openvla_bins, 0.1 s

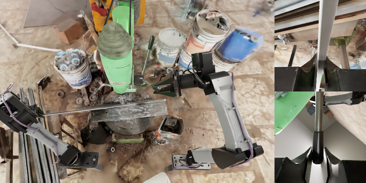R 72 -12 583, -95 12 29, 22 92 32, 22. L -613 159 978, 6 52 86, -17 -84 52, 10. Camera 933, 2 -51 -86

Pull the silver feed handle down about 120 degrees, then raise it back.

128 128 128 128 128 128 0 128 128 128 128 128 128 0
